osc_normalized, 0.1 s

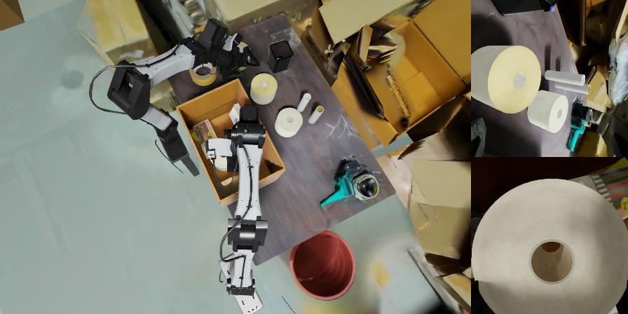R 169 97 148, -27 20 -94, 38 92 8, 93. L 369 345 170, 72 -39 -57, 45 -37 82, 98. Camera 75 -122 1047, 11 22 -97, 89 -46 0

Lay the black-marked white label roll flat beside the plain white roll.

[0.000, -0.001, -0.002, -0.003, 0.002, -0.003, -0.06, 0.000, 0.000, 0.000, 0.000, 0.000, 0.000, -1.00]
